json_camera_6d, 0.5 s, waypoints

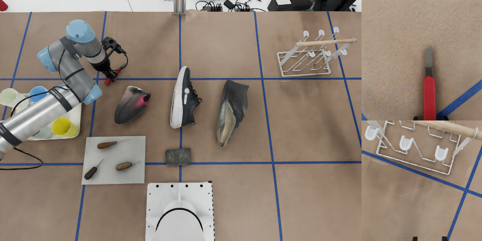R 703 -176 710, -3 26 96, 94 -32 12, 34. L -333 -206 934, -1 28 96, 79 59 -16, 34. Camera 859, 1 -27 -96
{"right": {"position": [0.703, -0.176, 0.710], "rotation": [-0.344, -0.909, 0.236, 0.939, -0.324, 0.119], "gripper": 0.034}, "left": {"position": [-0.333, -0.206, 0.934], "rotation": [0.615, -0.755, 0.226, 0.788, 0.593, -0.164], "gripper": 0.034}}

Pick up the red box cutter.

{"right": {"position": [0.703, -0.176, 0.710], "rotation": [-0.344, -0.909, 0.236, 0.939, -0.324, 0.119], "gripper": 0.034}, "left": {"position": [-0.332, -0.204, 0.939], "rotation": [0.617, -0.754, 0.224, 0.787, 0.595, -0.166], "gripper": 0.034}}
